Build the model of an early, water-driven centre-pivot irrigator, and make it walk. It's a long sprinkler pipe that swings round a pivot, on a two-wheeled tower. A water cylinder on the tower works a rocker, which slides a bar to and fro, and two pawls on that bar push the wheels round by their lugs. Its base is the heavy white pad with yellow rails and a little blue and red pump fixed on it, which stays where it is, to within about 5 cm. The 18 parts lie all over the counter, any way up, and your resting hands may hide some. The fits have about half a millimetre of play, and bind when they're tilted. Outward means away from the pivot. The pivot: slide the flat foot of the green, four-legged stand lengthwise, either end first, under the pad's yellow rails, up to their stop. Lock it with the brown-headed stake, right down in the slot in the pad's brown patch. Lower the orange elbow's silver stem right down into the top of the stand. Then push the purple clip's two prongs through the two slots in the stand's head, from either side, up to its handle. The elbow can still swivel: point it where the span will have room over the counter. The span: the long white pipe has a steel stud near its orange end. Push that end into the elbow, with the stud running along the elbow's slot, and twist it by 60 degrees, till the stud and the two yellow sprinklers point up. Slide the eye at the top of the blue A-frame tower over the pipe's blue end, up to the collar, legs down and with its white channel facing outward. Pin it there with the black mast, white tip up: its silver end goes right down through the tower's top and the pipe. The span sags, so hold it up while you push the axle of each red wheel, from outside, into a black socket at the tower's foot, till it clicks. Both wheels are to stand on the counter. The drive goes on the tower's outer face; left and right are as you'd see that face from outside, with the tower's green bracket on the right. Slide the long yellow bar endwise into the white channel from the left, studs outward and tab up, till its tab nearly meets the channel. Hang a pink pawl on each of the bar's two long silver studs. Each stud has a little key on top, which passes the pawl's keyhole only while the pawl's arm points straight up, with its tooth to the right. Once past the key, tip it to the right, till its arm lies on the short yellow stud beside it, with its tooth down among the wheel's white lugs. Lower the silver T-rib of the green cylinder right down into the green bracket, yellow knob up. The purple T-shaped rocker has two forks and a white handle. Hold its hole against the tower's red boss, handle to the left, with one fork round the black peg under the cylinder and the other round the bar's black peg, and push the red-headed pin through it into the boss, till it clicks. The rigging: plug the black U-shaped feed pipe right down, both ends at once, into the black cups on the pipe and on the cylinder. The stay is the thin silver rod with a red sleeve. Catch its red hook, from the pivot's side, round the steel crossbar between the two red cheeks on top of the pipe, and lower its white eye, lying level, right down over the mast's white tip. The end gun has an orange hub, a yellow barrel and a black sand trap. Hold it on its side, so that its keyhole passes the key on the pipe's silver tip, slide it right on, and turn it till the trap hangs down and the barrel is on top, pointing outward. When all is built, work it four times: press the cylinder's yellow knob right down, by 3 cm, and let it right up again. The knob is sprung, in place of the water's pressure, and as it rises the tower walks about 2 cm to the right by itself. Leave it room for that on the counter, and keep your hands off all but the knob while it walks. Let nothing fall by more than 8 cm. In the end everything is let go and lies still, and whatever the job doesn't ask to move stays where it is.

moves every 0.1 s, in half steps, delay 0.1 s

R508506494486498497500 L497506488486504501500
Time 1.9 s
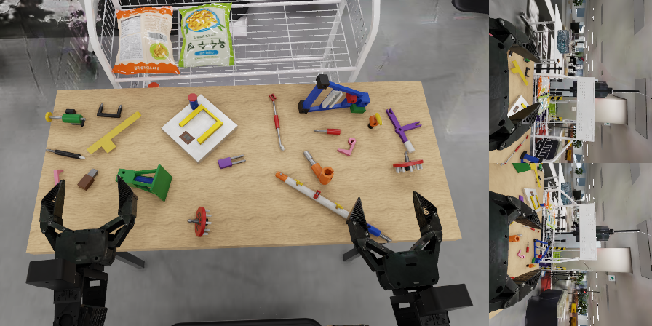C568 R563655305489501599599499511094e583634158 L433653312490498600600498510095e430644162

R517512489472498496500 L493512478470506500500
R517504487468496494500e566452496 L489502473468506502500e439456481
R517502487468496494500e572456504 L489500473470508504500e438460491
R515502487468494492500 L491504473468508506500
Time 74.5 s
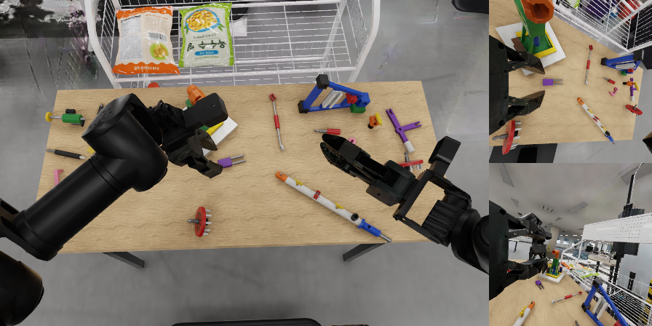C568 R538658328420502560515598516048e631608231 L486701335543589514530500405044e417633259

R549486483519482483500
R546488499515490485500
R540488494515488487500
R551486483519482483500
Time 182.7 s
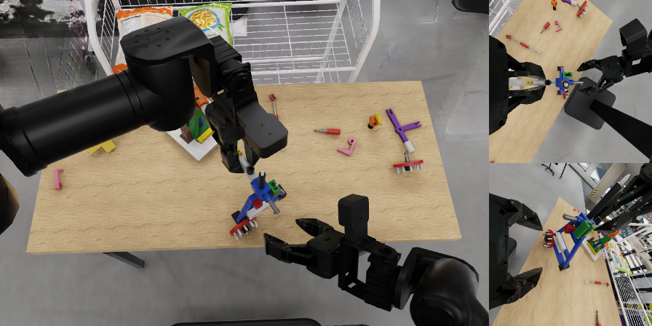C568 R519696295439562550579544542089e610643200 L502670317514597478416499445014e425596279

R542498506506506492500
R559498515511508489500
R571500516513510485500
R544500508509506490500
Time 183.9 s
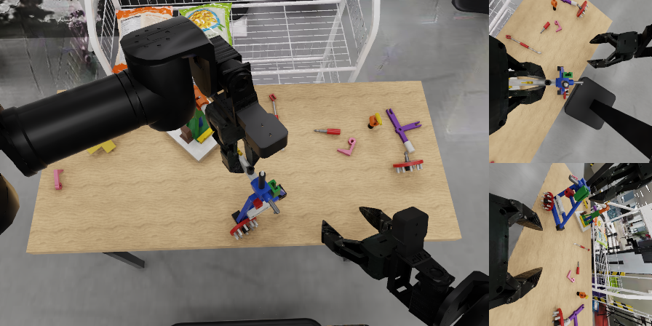C568 R553696304463559572592515535089e618630188 L502670317514597478416500445014e425596279

R546506509507506490500
R563502518511508489500
R575504518513510487500
R548506509507508490500
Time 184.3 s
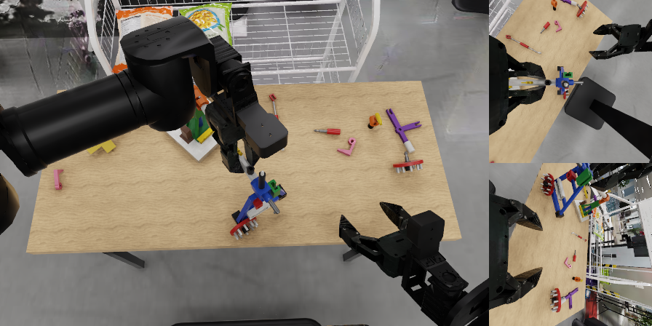C568 R563696306470557577594507532089e619628185 L502670317514597478416500445014e425596279

R545508511506508492500
R561504519513508489500
R573508518513510487500
R548506509507506490500
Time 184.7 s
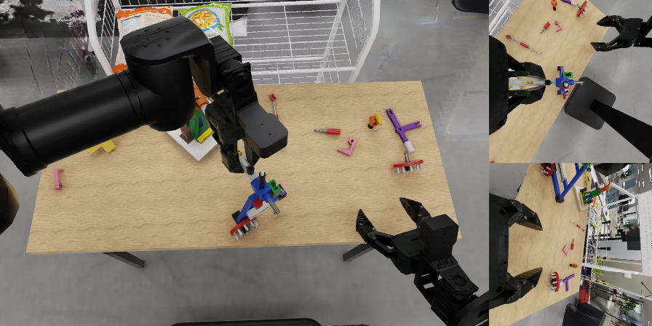C568 R576697310480552583597495526089e617628183 L502670317514597478416500445014e425596279

R547506513507506490500
R561504521511508489500
R573506526513512487500
R547504517509508490500
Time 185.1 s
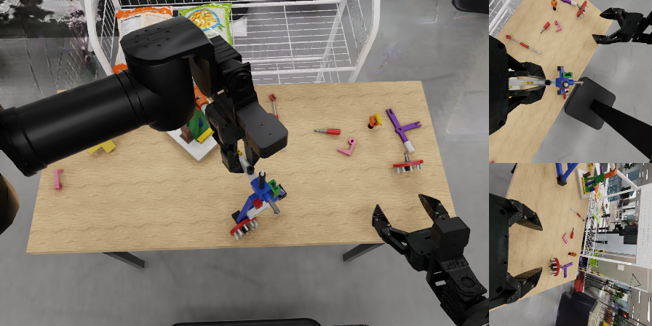C568 R588698314489547588597486520089e616629182 L502670317514597478416500445014e425596279

R537510524508506492500
R538510534511506491500
R540512534509508490500
R533510528507506490500
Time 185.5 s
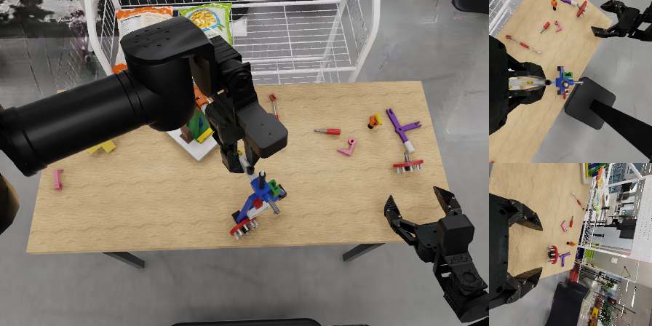C568 R596699319496541591597478514089e615633185 L502670317514597478416500445014e425596279

R515506515504504494500
R505506514
R501510520502502498500
R501508522
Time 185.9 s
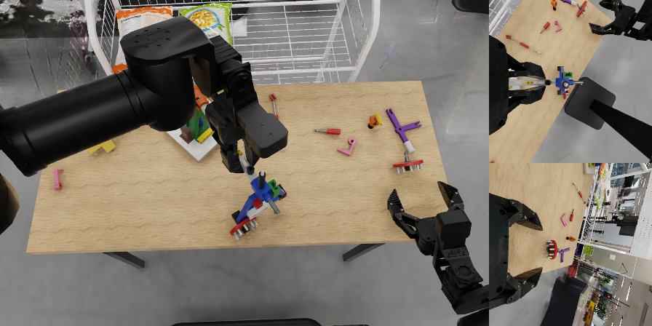C568 R600700323500539592596475511089e613636187 L502670317514597478416500445014e425596279

R499508516502502498500
R501506514
R501508512
R501506514502500498500
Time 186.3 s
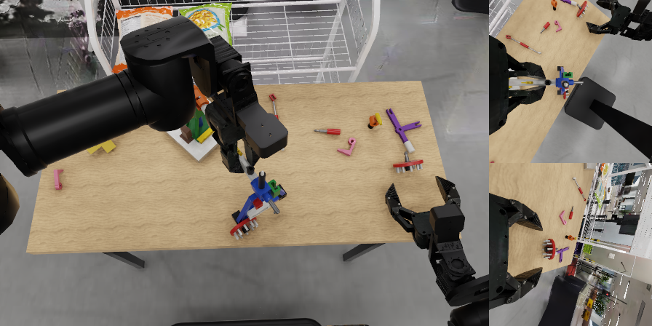C568 R600702327501538593596473509089e612638190 L502670317514597478416500445014e425596279

R499506514
R498504508
hold
hold
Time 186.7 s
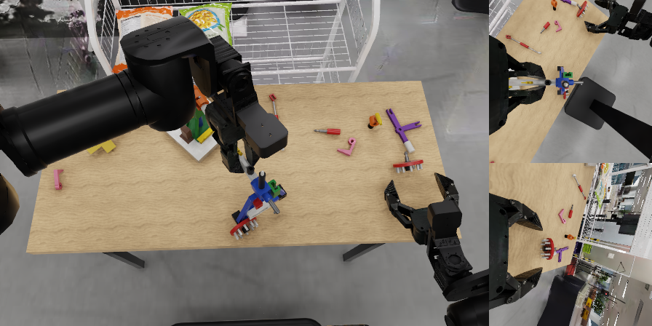C568 R600702329502537593596473509089e611640192 L502670317514597478416500445014e425596279

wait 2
R501508518502500498500
R502514538
R502514540
R504512534
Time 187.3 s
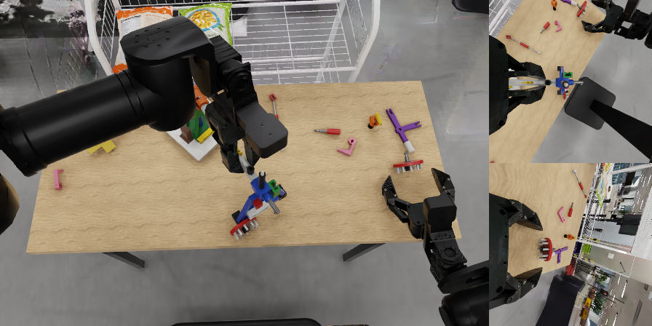C568 R600704333502536593596472509089e610643196 L502670317514597478416500445014e425596279

R503512524
R503508522
R501506512502502500460
R500502502502502500460
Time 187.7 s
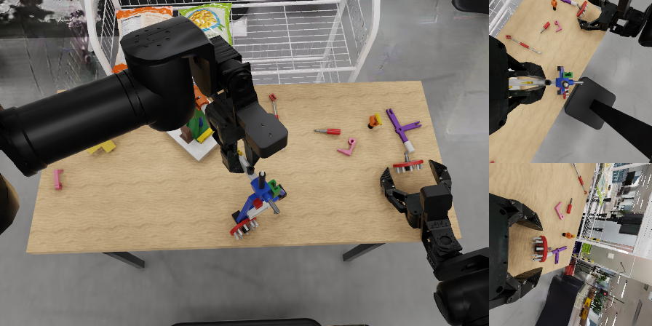C568 R600706338502536593596472509089e608645200 L502670317514597478416500445014e425596279

R500502498500500500460
R502500500500500500460
R502500500500500500460
R502500500500500500460
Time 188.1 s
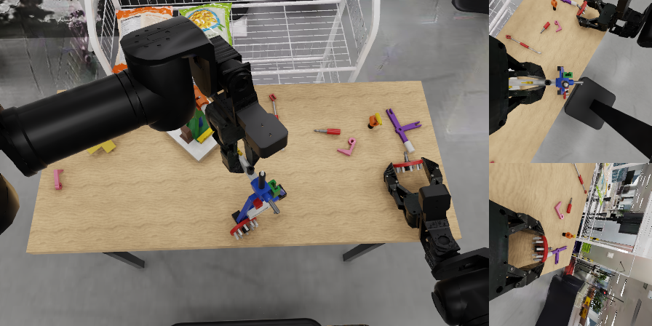C568 R600707339503535594596472508065e608646201 L502670317514597478416500445014e425596279

R502490500
R502482500
R502466500
R500460498
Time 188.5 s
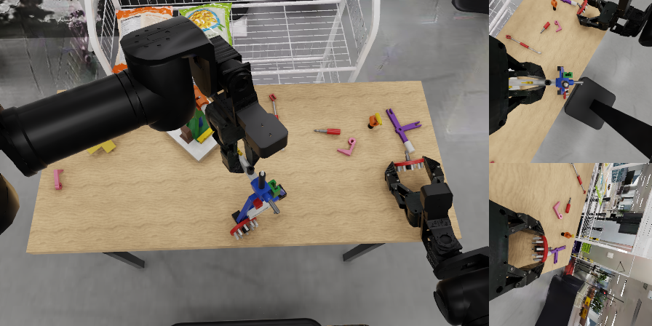C568 R600704339502536593596472508065e608645200 L502670317514597478416500445014e425596279

R500472500
R500490500
hold
hold
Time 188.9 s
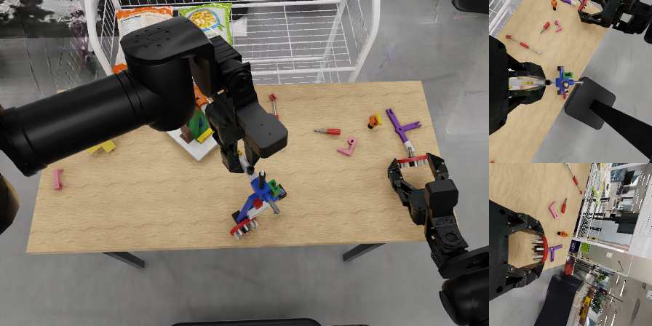C568 R600700339502535594596472508065e611643199 L502670317514597478416500445014e425596279

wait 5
R496466498496498500490
R490432493492496500490
R465438484492492500490
R442476467490492499490
R434498458488492499490
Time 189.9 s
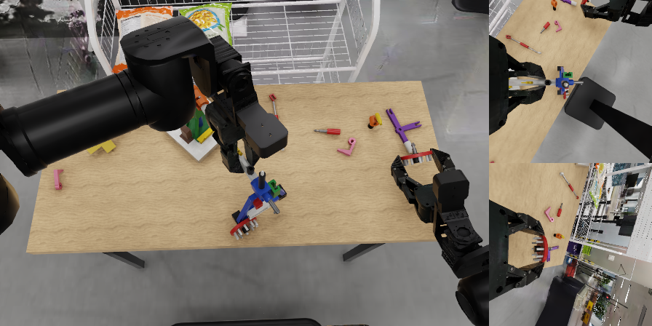C568 R598691337500540592595472512065e615638198 L502670317514597478416500445014e425596279

R459496478496494500490
R461502478496494500490
R450512465492494500490
R434512458490492499490
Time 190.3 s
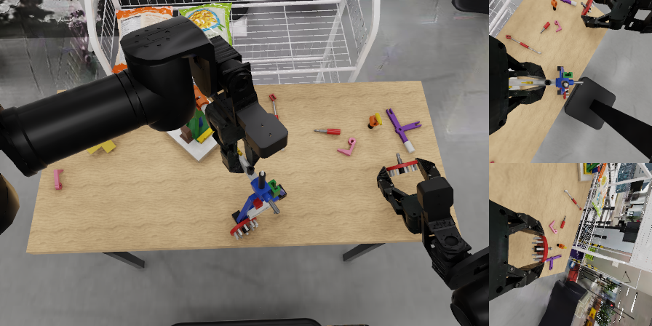C568 R589691331497545589595472517065e616636195 L502670317514597478416500445014e425596279

R457508474494494500490
R457508476494494498490
R450516467492494496490
R434516460492490498490
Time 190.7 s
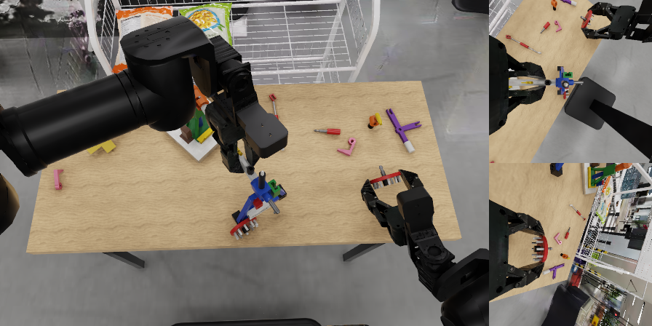C568 R578694323494551586593472523065e616635194 L502670317514597478416500445014e425596279

R459508476494494500490
R459508476496494498490
R448512469494492496490
R436516462492490498490
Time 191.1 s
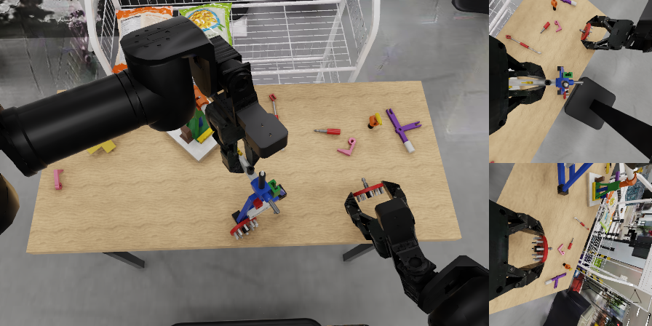C568 R568697316491556583591471529065e616636194 L502670317514597478416500445014e425596279

R461506480498494498490
R459508478498494498490
R446512471494492496490
R434514464492490496490
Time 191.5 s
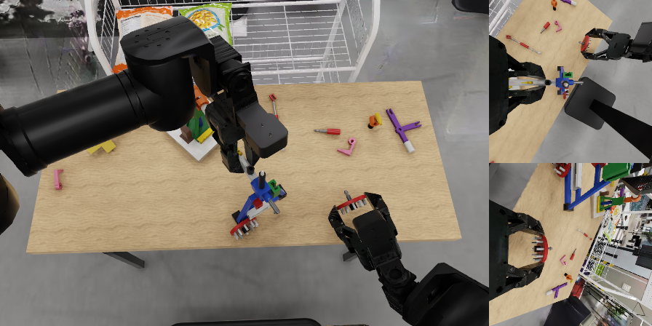C568 R560699311489558581589470534065e615637194 L502670317514597478416500445014e425596279

R459504482498494498490
R457506482498494498490
R445512477498492494490
R430514468496490496490
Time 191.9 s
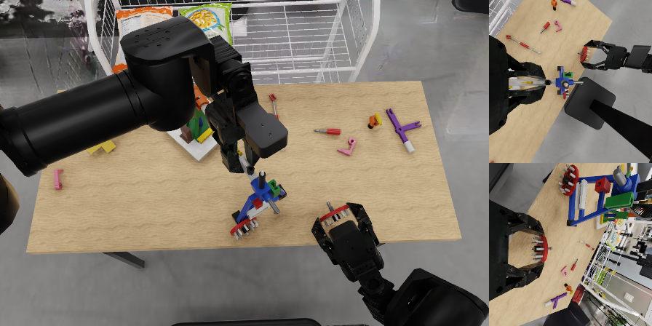C568 R549702304487562577586468540065e612640196 L502670317514597478416500445014e425596279

R455508481498494498490
R456504500500494496490
R450506507498492494490
R446508505498492496490
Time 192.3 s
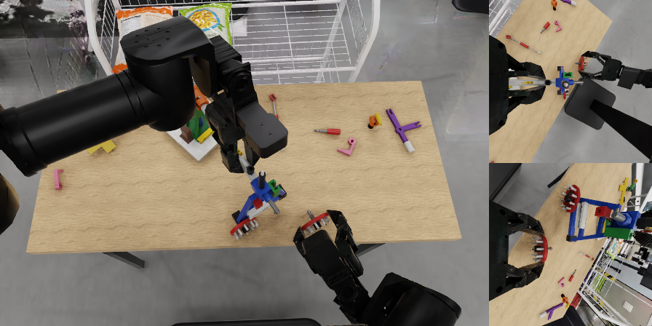C568 R539705301485564575582466545065e608645199 L502670317514597478416500445014e425596279

R462506506500494496490
R473504513
R483500521498498498490
R487500521
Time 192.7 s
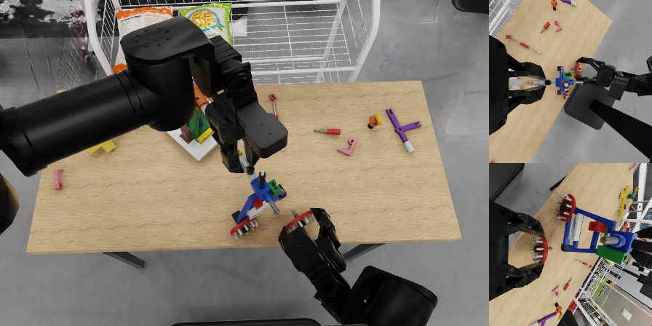C568 R532706302484565574580464548065e603649203 L502670317514597478416500445014e425596279

R487500517
R487502513500498500490
R489500513
R489500513
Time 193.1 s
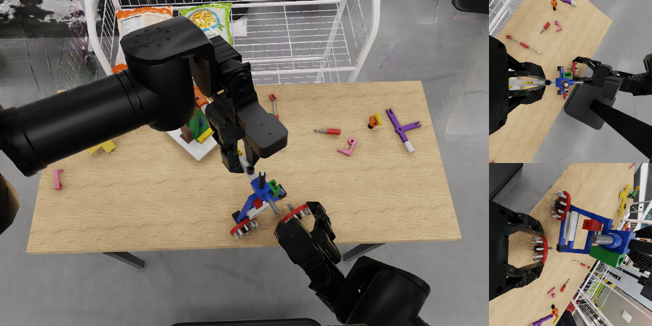C568 R530706306484566574579464549065e600652207 L502670317514597478416500445014e425596279

R489500511
R494500508
R498500504
hold
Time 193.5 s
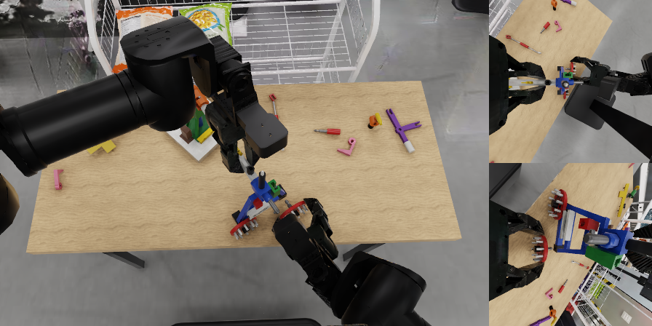C568 R529706308484566574579464549065e599652209 L502670317514597478416500445014e425596279

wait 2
R496502504500498500490
R496504506
R496502508
R494500508
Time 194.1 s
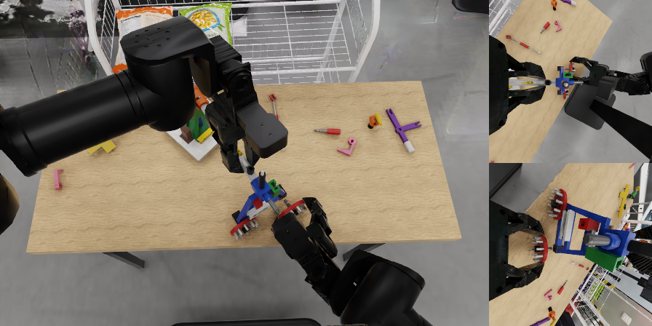C568 R528706308483566573579464550065e599653210 L502670317514597478416500445014e425596279

R494498508
R496500508
R496500508
R496500506
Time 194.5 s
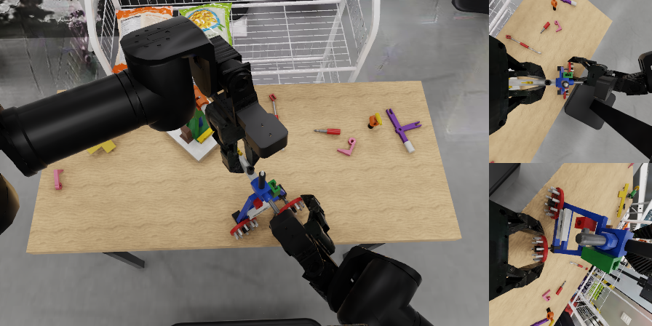C568 R527706310483566573579464550065e598653211 L502670317514597478416500445014e425596279

R496500506
R496500506
R496500508
R493500510
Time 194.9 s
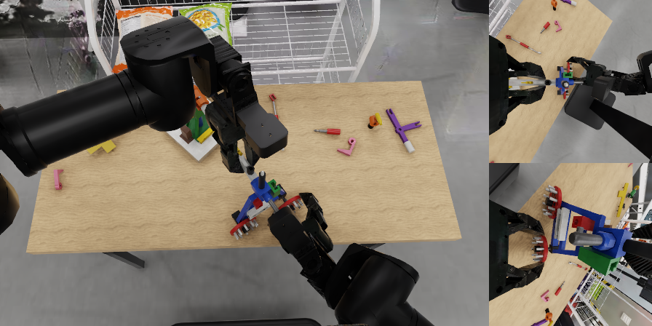C568 R526706311483566573579464550065e597654212 L502670317514597478416500445014e425596279

R493500510
R493502510
R493502512
R493500512
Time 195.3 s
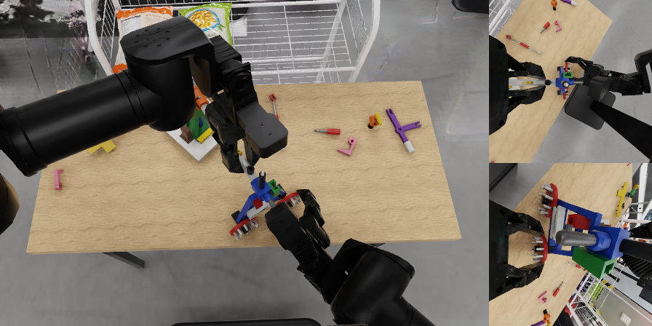C568 R525706313483566574579464550065e595655214 L502670317514597478416500445014e425596279

R496500508
R496500508
R496500508
R496500508
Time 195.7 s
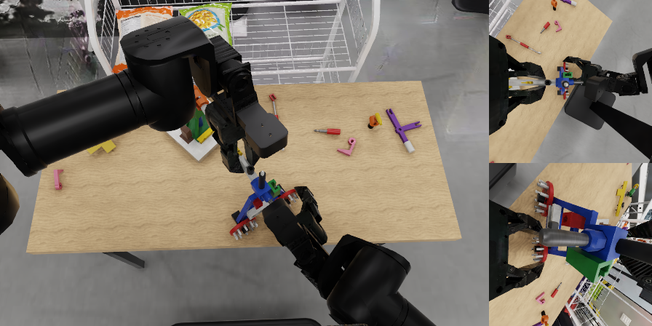C568 R524706315483566573579464550065e594655215 L502670317514597478416500445014e425596279

R498500508
R498500508
R500498506
R500498504
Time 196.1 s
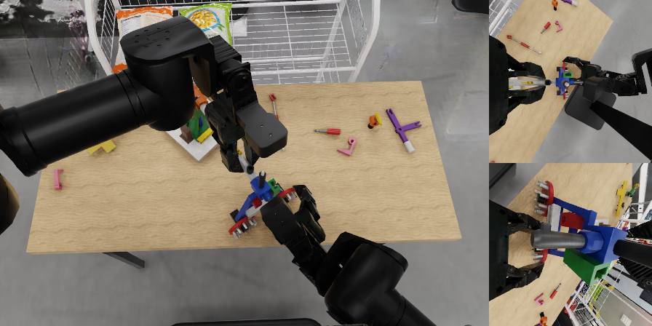C568 R523707315483566573579464550065e593656216 L502670317514597479417500445014e425596279

R500498504
R500498504
R500498504
R502498504
R502498504
R500498504
R502498504
R502498504502500500519
R502498504502500500519
R500498502502500500517
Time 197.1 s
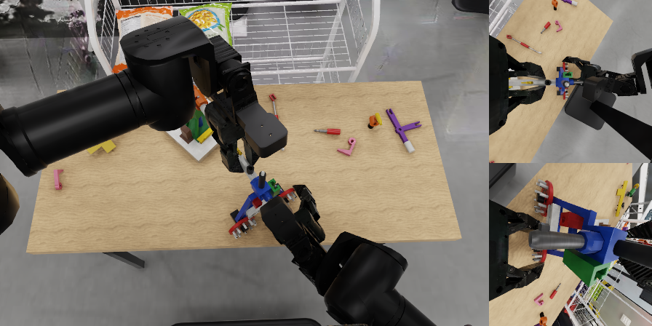C568 R523707316483566573579464550071e593656216 L502670317514597478417499445014e425596279

R500498500500500500508
hold
hold
hold
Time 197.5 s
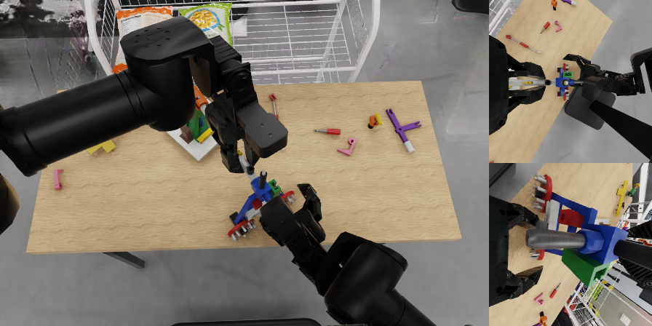C568 R523707316483566573579464550083e593656216 L502670317514597478417499445014e425596279

hold
R500492494
R503486488
R503486482
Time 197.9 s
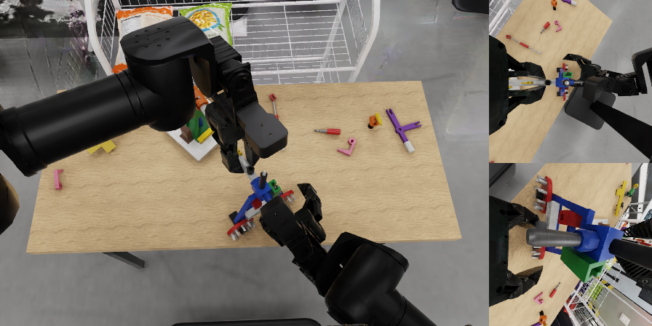C568 R523705315483565574579464550083e593656216 L502670317514597478416499445014e425596279

R505488480
R505490482
R505492486
R503496490
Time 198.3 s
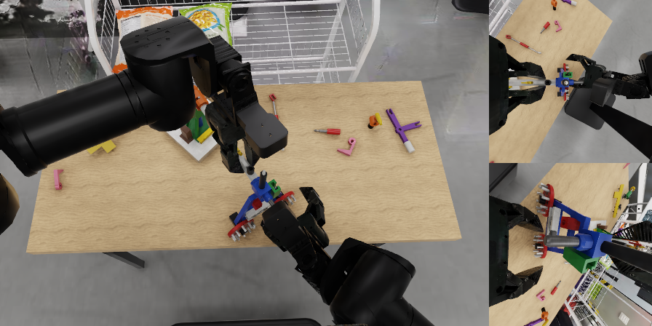C568 R524702312483565574579464550083e594655214 L502670317514597478416499445014e425596279

R503496490
R505496486
R505494486
R503498488
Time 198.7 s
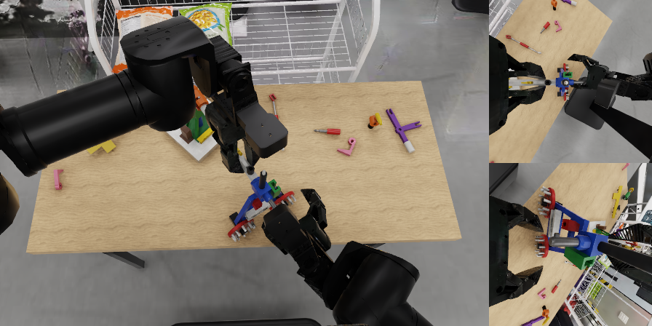C568 R524701311483565574579464550083e595655213 L502670317514597478416500445014e425596279

R502500494
R502502496
R502502498
R500504498
R500502498
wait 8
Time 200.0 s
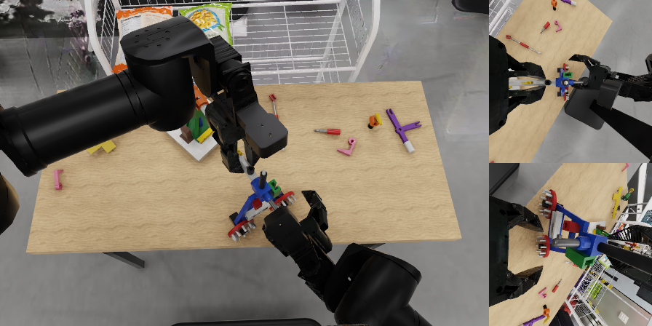C568 R524700310483565574579464550083e595655212 L502670317514597478416500445014e425596279

L500500500498500498525
L500500500498500498525
L498502502500498500521
L494506504500498502508
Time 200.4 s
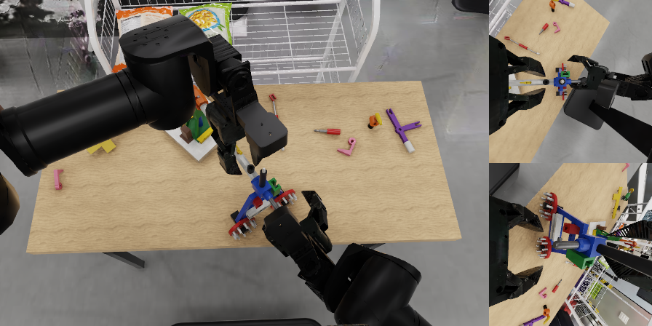C568 R524700310483566574579464550083e595655212 L503669317515596477416500446033e425596279

L494506504
L494506504
L494506502
L494506502
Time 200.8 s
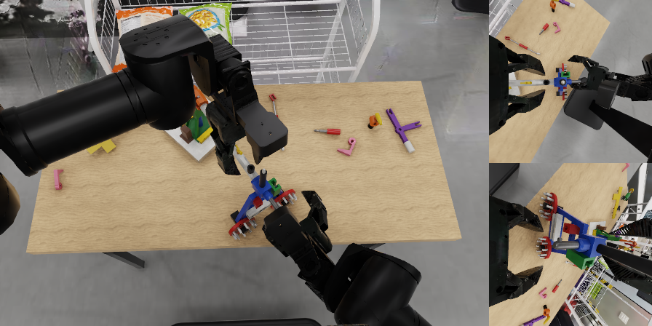C568 R524700310483566574579464550083e596654211 L503669317515596478416500446037e426596279

R507476482497496510500 L492494504
R514452467497494520500 L492484508
R517450477499496516500 L491482510
R542452504497494522500 L489470513504498502500
R573444528496492532500 L485456515506498504500
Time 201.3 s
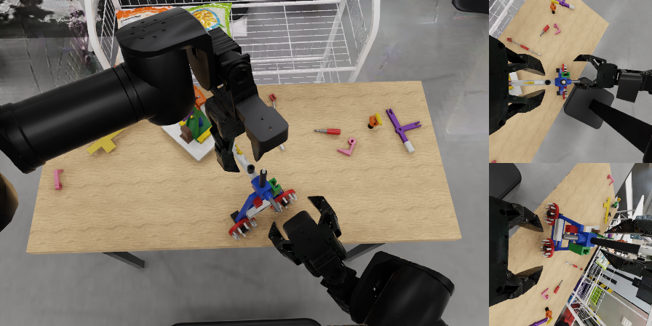C568 R526694304474566571580473554083e601651207 L503666317515596477416500446037e426594279

R590448541499496526500 L481456517516496505500
R576464530497496522500 L475470515522496507500
R571470528497496520500 L473474509524496509500
R547484519497498512500 L482488505514498507500e482472493
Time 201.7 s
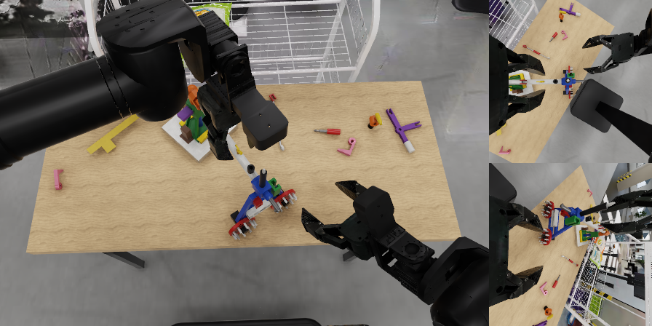C568 R539684309456561566580493560083e615639200 L500657320512599488417503445037e422589278

R548478509497498512500 L474502503514498507500
R552466499497494520500 L456510508520496509500
R572462504497496520500 L452510503522496509500
R546480501497498512500 L470510500514498505500
